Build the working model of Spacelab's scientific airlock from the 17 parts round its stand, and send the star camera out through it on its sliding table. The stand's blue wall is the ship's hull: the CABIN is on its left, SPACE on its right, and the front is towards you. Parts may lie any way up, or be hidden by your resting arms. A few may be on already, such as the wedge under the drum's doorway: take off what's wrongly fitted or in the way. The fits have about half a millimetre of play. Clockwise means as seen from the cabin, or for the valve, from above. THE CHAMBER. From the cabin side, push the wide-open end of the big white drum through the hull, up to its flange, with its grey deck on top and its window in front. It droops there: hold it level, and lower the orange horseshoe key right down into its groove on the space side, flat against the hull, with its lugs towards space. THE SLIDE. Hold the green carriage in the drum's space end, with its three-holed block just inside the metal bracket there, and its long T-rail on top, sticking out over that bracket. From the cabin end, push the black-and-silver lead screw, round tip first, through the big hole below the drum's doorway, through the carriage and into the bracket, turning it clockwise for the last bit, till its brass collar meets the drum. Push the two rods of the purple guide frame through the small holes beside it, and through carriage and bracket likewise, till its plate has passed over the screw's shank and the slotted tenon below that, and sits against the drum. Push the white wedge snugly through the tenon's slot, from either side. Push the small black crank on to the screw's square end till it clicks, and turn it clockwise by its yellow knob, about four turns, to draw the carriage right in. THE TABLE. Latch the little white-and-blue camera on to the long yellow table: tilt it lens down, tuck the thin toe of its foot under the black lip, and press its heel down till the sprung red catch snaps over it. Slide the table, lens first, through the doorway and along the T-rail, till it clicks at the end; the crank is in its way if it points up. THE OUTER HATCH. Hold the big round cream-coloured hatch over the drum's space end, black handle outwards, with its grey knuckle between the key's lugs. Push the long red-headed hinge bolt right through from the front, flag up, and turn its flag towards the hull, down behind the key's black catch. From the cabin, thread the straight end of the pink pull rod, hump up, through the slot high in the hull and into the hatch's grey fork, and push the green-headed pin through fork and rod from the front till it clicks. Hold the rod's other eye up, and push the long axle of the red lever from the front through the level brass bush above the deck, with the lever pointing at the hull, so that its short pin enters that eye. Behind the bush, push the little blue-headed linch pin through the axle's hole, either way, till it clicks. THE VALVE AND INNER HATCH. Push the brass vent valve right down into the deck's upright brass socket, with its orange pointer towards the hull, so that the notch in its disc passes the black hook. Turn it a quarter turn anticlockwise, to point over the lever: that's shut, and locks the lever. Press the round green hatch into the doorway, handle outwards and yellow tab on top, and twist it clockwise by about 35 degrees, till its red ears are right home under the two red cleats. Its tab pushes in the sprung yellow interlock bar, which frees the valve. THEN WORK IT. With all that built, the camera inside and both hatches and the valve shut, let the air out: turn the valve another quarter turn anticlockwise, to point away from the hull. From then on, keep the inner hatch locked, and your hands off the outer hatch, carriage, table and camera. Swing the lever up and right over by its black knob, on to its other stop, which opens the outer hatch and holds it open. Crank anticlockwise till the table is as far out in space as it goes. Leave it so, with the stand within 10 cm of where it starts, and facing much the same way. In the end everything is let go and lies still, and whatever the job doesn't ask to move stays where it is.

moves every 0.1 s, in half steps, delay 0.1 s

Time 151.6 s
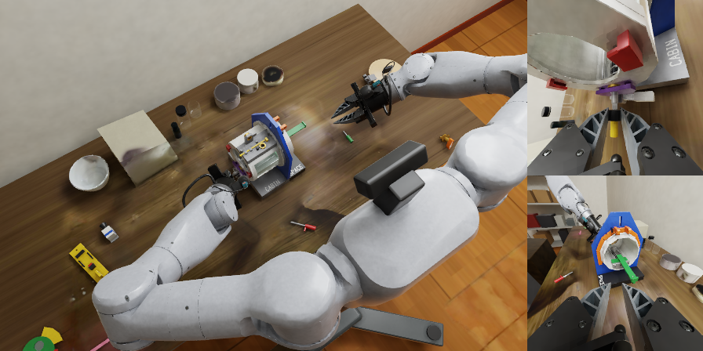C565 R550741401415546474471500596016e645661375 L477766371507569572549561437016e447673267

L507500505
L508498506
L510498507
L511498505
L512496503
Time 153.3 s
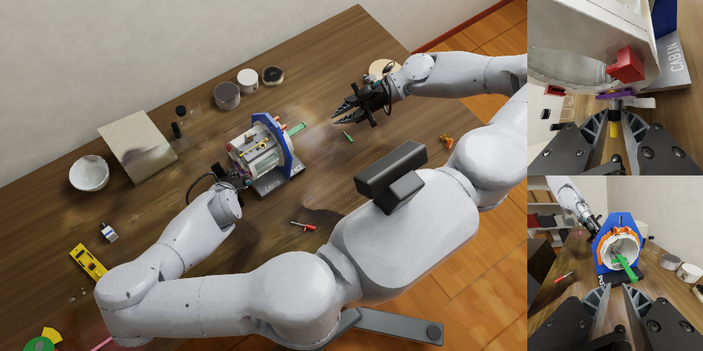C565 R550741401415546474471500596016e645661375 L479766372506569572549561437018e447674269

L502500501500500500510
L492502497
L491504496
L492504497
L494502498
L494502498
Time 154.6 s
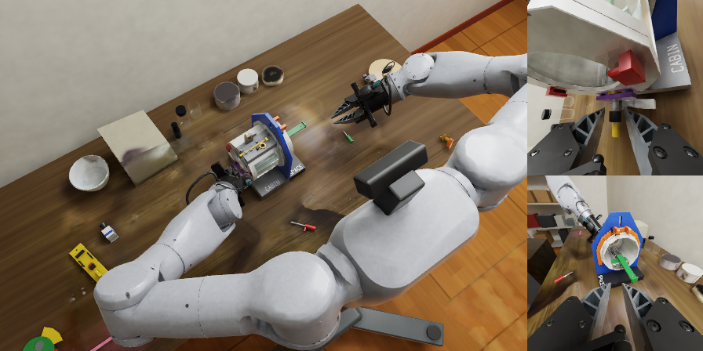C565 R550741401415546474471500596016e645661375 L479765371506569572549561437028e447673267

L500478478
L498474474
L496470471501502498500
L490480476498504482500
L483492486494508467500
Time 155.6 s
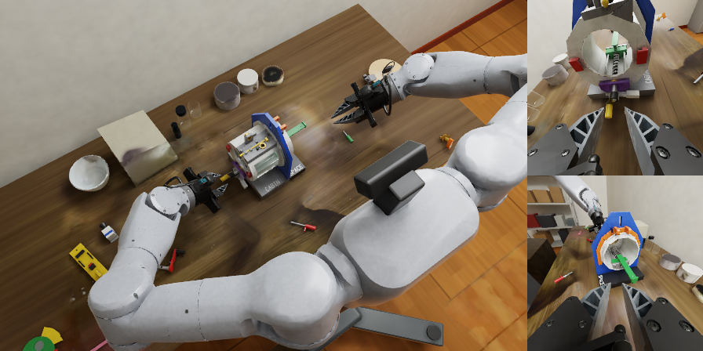C565 R550741401415546474471500596016e645661375 L471763364560559554561510421033e447673269

L474520514489506478500
L493510507495504489500
L498506506
hold
hold
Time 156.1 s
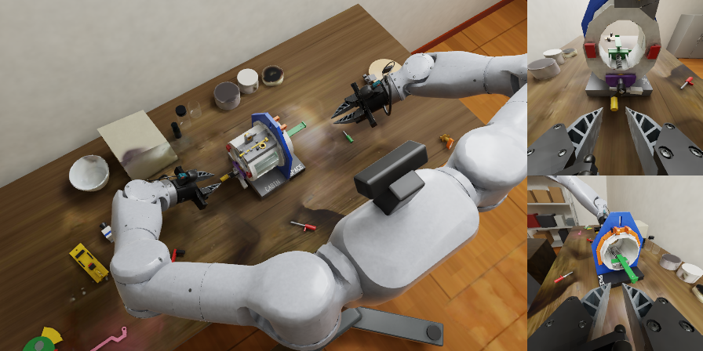C565 R550741401415546474471500596016e645661375 L468765366567555550559500420033e450679280

hold
hold
hold
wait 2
L503502502500500500490
L507504505500500500490
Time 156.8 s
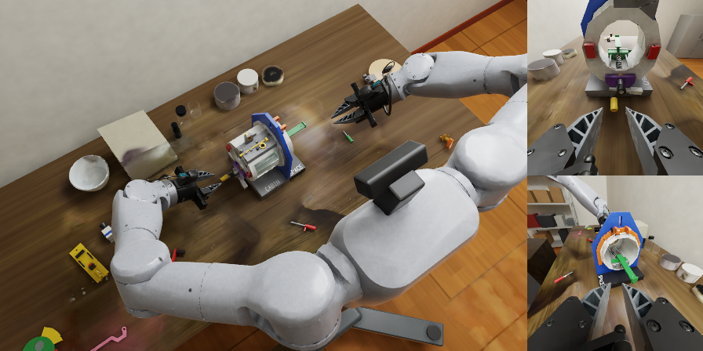C565 R550741401415546474471500596016e645661375 L468765366567555550559501419030e450680281

L510508507498500499494
L512510508
L512510511
L514510512
L514510512
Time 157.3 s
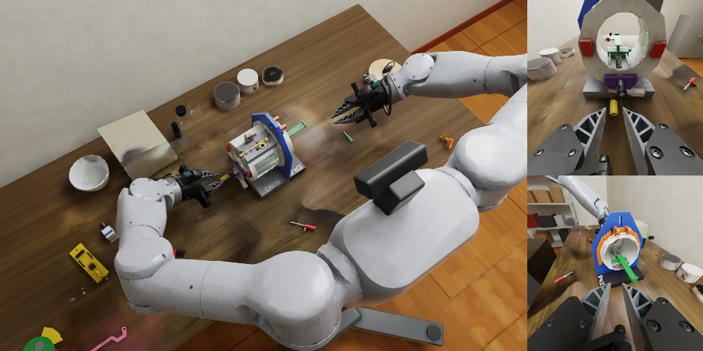C565 R550741401415546474471500596016e645661375 L471767368568555549559500419024e451681283

L513510509
L510510507
L508508506
L505504503499500502476
L502502501499500502476
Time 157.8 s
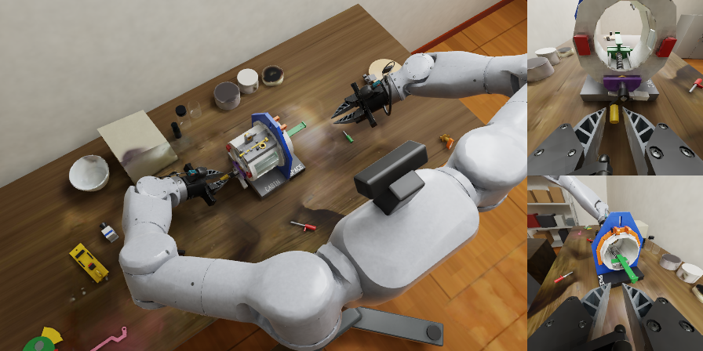C565 R550741401415546474471500596016e645661375 L474769370567555549559500419012e452682284

L500500500500500500489
L500500500500500500489
L500500500500500500489
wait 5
L494486508500500500508
L487472515
L491460513
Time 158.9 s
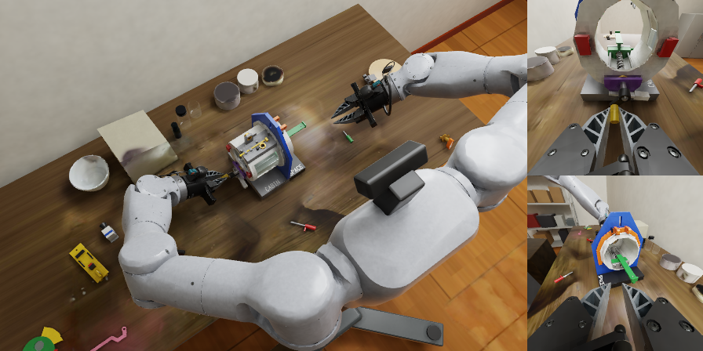C565 R550741401415546474471500596016e645661375 L473767371567555549559500419012e451681283

L497456505
L507460490
L515466481
L522478471
L525490464
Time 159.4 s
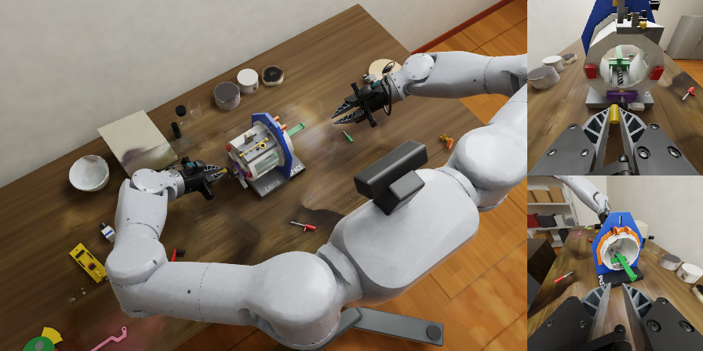C565 R550741401415546474471500596016e645661375 L474759369567555550560500420012e449676279

L525506464
L524520468
L516532477
L512542482
L501544498
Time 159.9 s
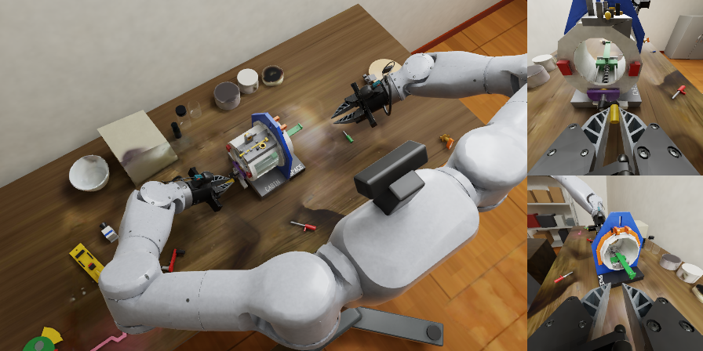C565 R550741401415546474471500596016e645661375 L479764363567555550559500419012e448676275

L493542510
L485532521
L478522529
L477506533
L476494535
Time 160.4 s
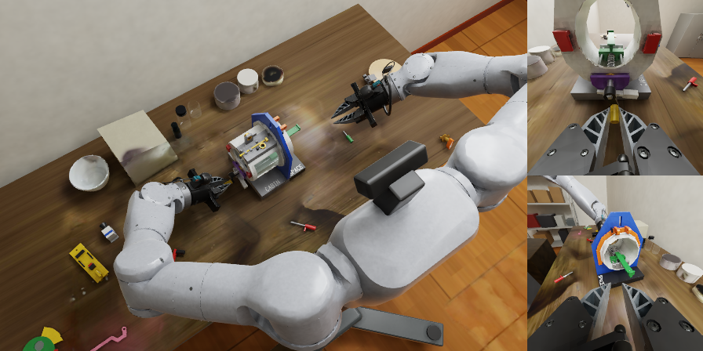C565 R550741401415546474471500596016e645661375 L475770368567555549559500419012e451681281

L480478530
L482468526
L491460513
L498456503
L508458488
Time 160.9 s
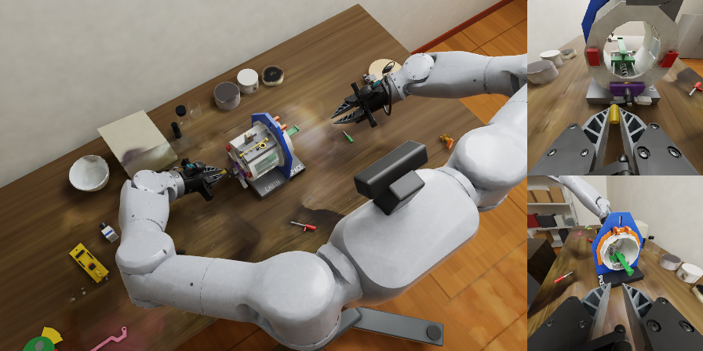C565 R550741401415546474471500596016e645661375 L472763372567555549559500420012e450679283

L515466479
L522480469
L525492467
L525510467
L522522469
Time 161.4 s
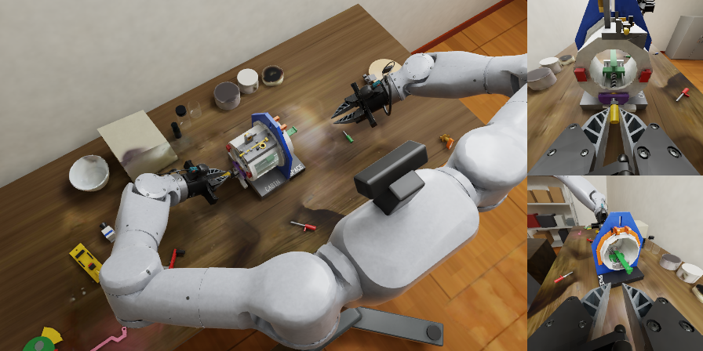C565 R550741401415546474471500596016e645661375 L477759366567555550560501420012e448675276

L517534475
L512546482
L500544500
L492540512
L484530523
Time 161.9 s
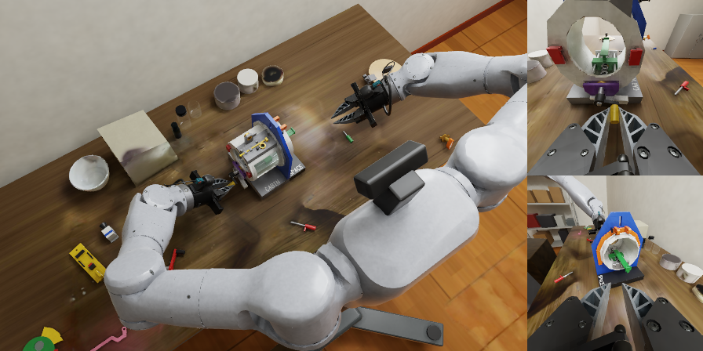C565 R550741401415546474471500596016e645661375 L478768364567555549559500419012e449679277

L478520529
L476504532
L476492535
L480476530
L483466525
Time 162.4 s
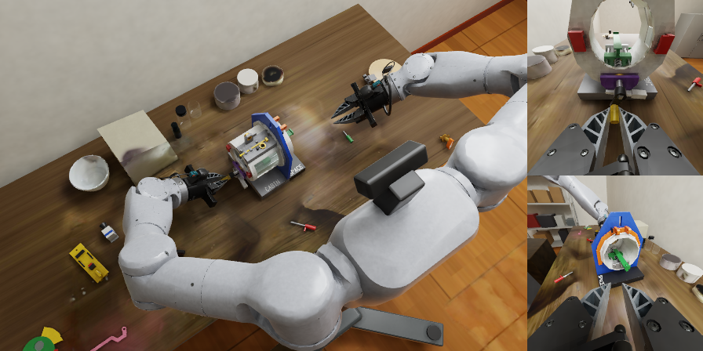C565 R550741401415546474471500596016e645661375 L473769370567555549559499419012e451681283

L492458512
L499456502
L509460487
L516468477
L523482470
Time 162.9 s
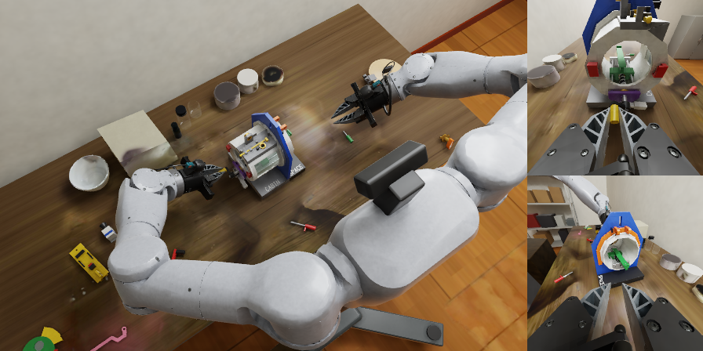C565 R550741401415546474471500596016e645661375 L474759370567555550559500420012e449677280

L525494467
L524512465
L522524469
L516536477
L510546485
